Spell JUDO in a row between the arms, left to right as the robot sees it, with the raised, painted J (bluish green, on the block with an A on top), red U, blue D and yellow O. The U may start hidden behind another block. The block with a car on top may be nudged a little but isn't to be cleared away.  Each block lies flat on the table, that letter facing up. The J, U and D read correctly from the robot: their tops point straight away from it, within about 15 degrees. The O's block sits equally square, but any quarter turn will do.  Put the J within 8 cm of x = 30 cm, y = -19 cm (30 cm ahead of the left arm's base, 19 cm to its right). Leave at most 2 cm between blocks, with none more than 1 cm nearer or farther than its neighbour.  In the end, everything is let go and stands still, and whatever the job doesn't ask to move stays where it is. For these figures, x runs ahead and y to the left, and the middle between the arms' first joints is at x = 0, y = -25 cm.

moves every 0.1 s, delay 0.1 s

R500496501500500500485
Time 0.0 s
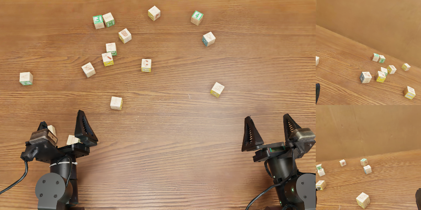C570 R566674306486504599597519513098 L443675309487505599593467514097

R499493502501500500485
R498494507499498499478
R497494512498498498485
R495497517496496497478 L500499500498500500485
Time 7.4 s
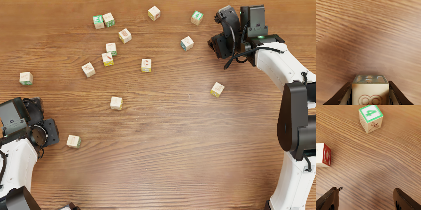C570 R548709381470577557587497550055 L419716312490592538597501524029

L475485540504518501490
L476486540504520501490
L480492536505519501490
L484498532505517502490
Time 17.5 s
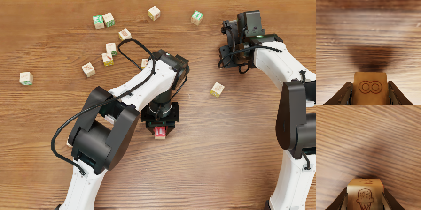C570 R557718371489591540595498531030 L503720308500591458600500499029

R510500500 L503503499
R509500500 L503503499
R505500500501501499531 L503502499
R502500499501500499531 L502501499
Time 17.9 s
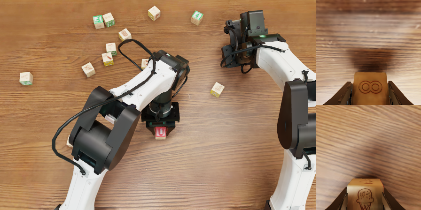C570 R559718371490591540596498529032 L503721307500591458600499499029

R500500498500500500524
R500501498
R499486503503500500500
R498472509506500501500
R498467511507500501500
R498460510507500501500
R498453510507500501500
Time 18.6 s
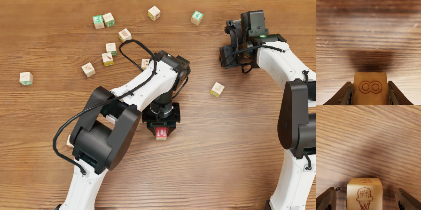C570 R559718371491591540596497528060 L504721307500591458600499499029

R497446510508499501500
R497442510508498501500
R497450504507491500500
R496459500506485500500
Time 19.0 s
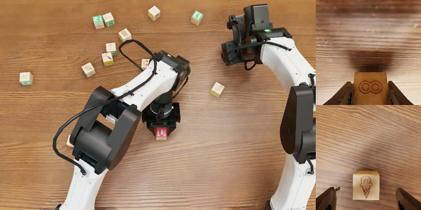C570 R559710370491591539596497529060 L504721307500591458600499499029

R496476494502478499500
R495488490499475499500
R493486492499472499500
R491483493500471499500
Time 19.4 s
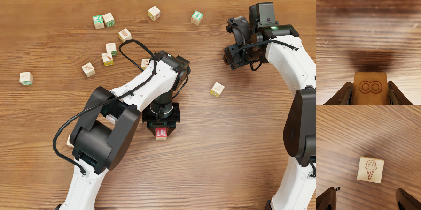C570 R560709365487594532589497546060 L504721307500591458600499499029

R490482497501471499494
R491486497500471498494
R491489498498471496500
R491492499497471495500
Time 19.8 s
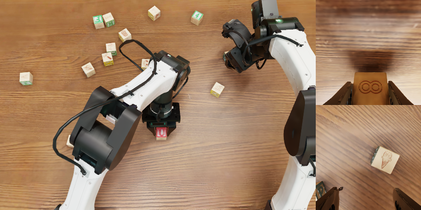C570 R559705361483596523574497568054 L504721307500591458600499499029

R491493501498472494500
R490493503498472493500
R491493504498473491500
R489494506499472490500
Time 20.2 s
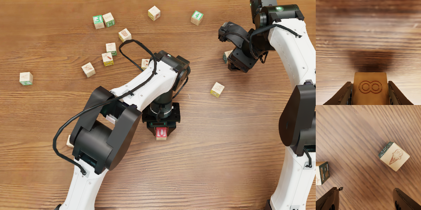C570 R559704360485598511555499584054 L504721307500591458600499499029

R488495506499473489500
R489495506499473487500
R490496508499474486500
R491496509500475485500
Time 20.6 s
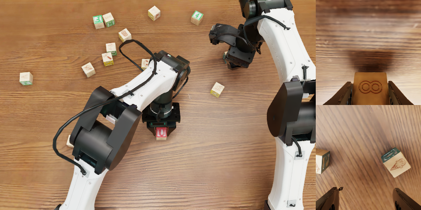C570 R556702360494600504532498595054 L504721307500591458600499499029

R492497511500475484500
R493497511501476484500
R493497512502476483500
R494497511502477482500
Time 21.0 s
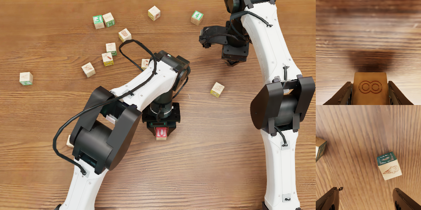C570 R554702363509600502509497600054 L504721307500591458600499499029

R496503511501478482500
R498508510500481483500
R501511508499484485500
R501509509500486486500
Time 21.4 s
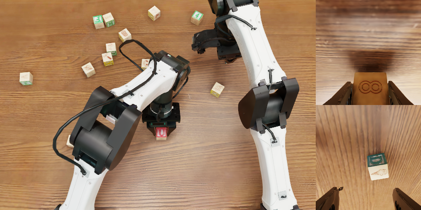C570 R553704366524597507489495599054 L504721307500591458600499499029

R500505509501486487500
R498501509502486487500
R497500506502489491500
R496502504501492493500
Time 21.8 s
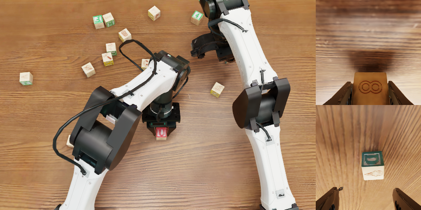C570 R555706368534593510478497597054 L504721307500591458600499499029

R498504499499494495500
R497499500500495496500
R495497499500495497500
R494492500501496498500
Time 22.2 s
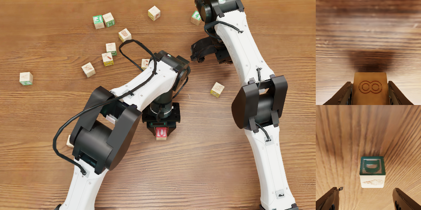C570 R556710369538592510474500596054 L504721307500591458600499499029

R493492500501497499500
R493492500502497499500
R492492502502497500500
R493492499501497499500
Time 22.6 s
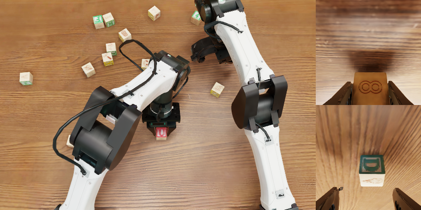C570 R556710369539591510473501596054 L504721307500591458600499499029

R493491501502498500500
R496492501
R499493502
R501494501
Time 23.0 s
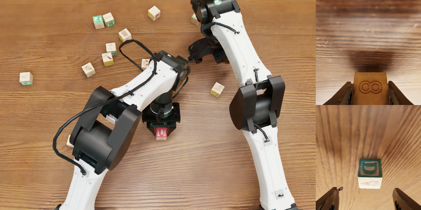C570 R554710369539591512471500596054 L504721307500591458600499499029

R500495501
R501496500
R500495501
R500496501
R500497501
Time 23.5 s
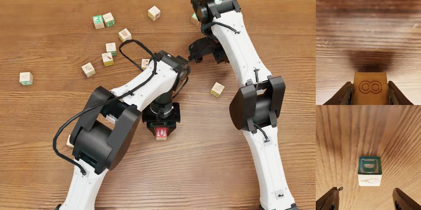C570 R554708369539591513471499596054 L504721307500591458600499499029

R501502500
R501503498
R501503498
R501502498
R501502499
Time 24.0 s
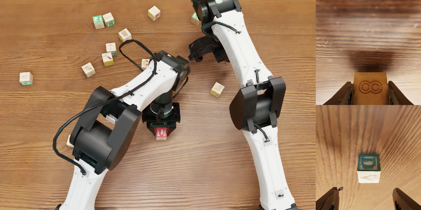C570 R554708369539591513471499596054 L504721307500591458600499499029

hold
hold
hold
hold
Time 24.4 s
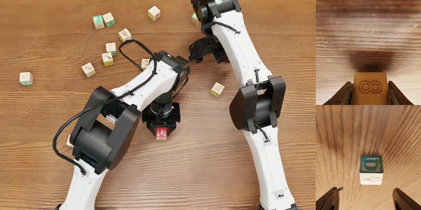C570 R554709368539591512471500596054 L504721307500591458600499499029

hold
R501510501499500500500 L500500500500500500532
R502521500497500499500 L500500500500500500532
R505527501496500499500 L500500500500500500525
R507531503497500499500
R508528504498500499500 L503489505503500498500
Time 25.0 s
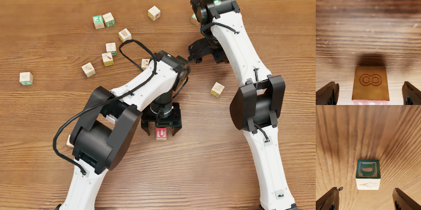C570 R553711370539591513470499596054 L504721307500591458600499499060

R511522502498500499500 L507478510506500496500
R512515502 L507471510506500496500
R512512501 L506466509506500496500
R510505501 L501460502505500497500
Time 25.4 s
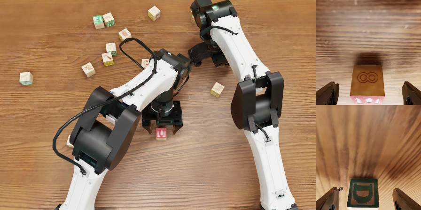C570 R555719370539591512470500595054 L504719308501591459600499499060

R508501502 L498456498505500497500
R507499502 L492455504511500496500
R506499502 L487458513517499495500
R506499501 L473466515520499497500
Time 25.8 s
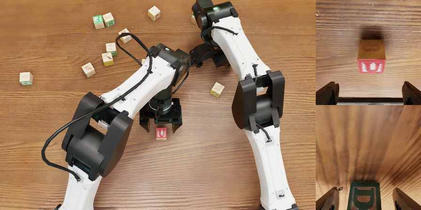C570 R555720370539591512470500595054 L504709308503592462600497499060

R506499501 L459476513519498500500
R505499501 L455485510516499502500
R503500501 L454487509517500504500
L453487509518500504500
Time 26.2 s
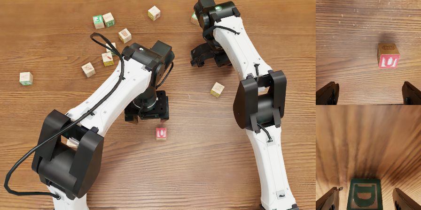C570 R557720371539591512470500595054 L494703312507598479600493502060

L453486508518500504500
R500500500500500500460 L452487509518500504494
R499500500500500500460 L451488509518501505494
R500500500500500500468 L453489507517501505500
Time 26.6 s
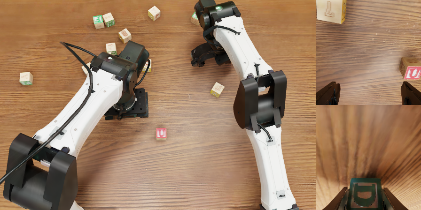C570 R557720371540591512470500595031 L481701317507600498600493504056

R500500500500500501472 L453490507517501506500
R499500500500500501472 L452491507517501506500
R500500500500500500472 L454492506515501506500
R499495501501500501490 L454493505515502507500
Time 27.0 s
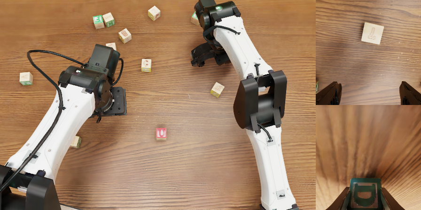C570 R557720371539591512470500595029 L468699322505598517600494506055

R499490503 L454494505516502507500
R498486504502500501490 L456495503515502506500
R497476505504500502490 L455496503514502506500
R497471502503500502490 L456498504514502506500
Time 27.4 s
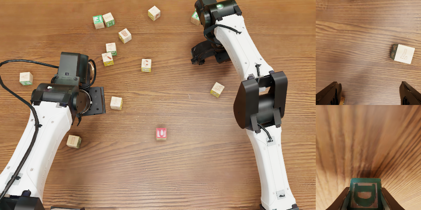C570 R557717372539591514470498595029 L453698326501594534600496507055

R497467501503500503490 L460499503513503506500
R494466497503501506490 L462504501511503505500
R492472488499501509490 L464507501511504503500
R490476482497501510490 L465510501510504502500
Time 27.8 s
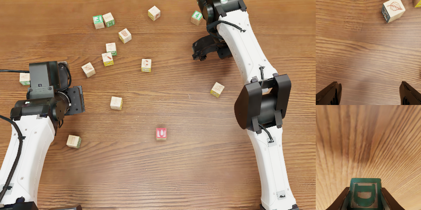C570 R556708371537591515470496595029 L438698330495587549599500510055

R486484478495502514490 L466507502511504502500
R483493475494502517490 L466505504514504502500
R481498477494503518490 L469505503513504502500
R479499475494503520490 L471510502511505502500
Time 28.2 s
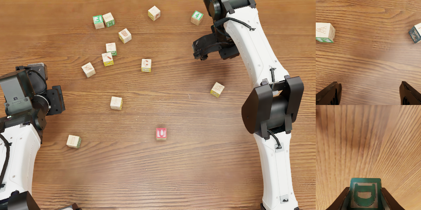C570 R554701365527595512471496596029 L424699334491577563599501512055

R477498473494504522490 L470511504512505502500
R478497474494504520490 L474510503511505501500
R478496475495504520490 L476511507510505501500
R478498476495504520490 L477509514511505501500
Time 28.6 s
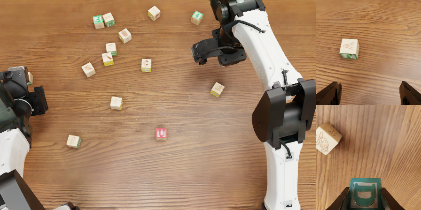C570 R549699358510599508474495596029 L411701337489566574599502513055

R477499473493504520490 L474509517512504502500
R482500481494504516490 L484506510508504500500
R479499477494504519490 L488509508506503500500
R475500472494504523490 L487508510507503501500
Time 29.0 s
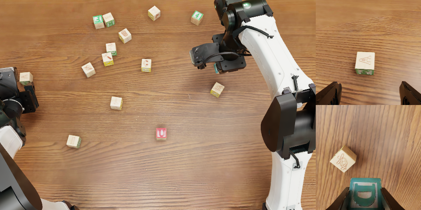C570 R545698351495600505477494597029 L403705342489558581599502513055

R472499464492505527490 L491510506505502500500
R468497462492505529490 L497509501501502499500
R467499461491505530490
R467501460490505531490 L500497501
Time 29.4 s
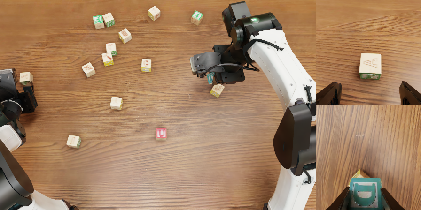C570 R539698342473596503481491598029 L401709344489555583599501512055

R467503460490505531490 L499496501
R467504460490504531490 L499496500
R467505459490504531490 L499496501
R468505458489504531490 L499496500
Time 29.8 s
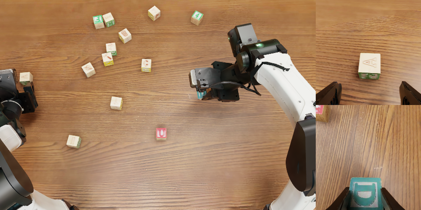C570 R531700331448585503487489599029 L401709344490555583599501512055

R469506458488504531490 L499496500
R470506458487504531490 L499496501
R471506459487503529490 L499497501
R473505459486502527490 L499497501
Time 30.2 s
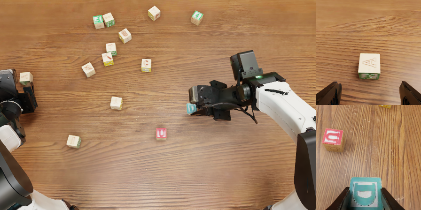C570 R524705321427568505494486599029 L401709344491555583599501511055

R476508461484502523490 L499497501
R479512462482501520490 L499498501
R484509469483499514490 L499498501
R486511473484499511490 L499498500
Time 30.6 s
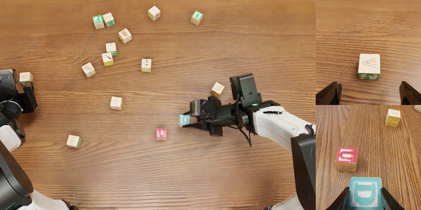C570 R519708314415552507501488599029 L401709344491555583599501510055

R486514477487498510490 L499498500
R488517476486498508490 L499498500
R490519478486498505490 L500498501
R491518482489498504490 L500498501
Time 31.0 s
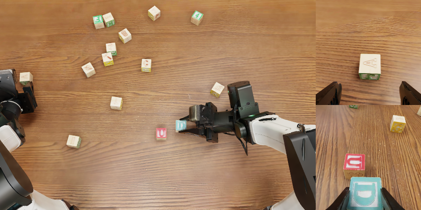C570 R517710311411545507503490599029 L401709344491555583599501510055

R491518484490497503490 L500498501
R492518483489497502490 L500498501
R493515484490497502490
R493514485491497502490
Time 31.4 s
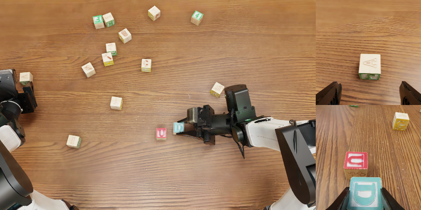C570 R515713311410544506503491600029 L401709344491555583599501510055

R493515486492497502490
R493516486492497502490
R494513486492497502490
R495510486492497502490
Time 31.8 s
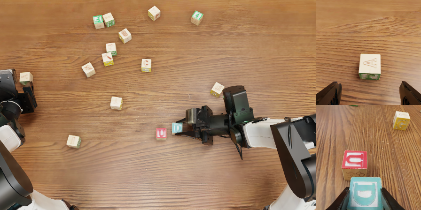C570 R514715311410543507503491600029 L401709344491555583599501510055

R495508486492497502490
R495509486492497502490
R496509486492497501490
R496509485492497501490
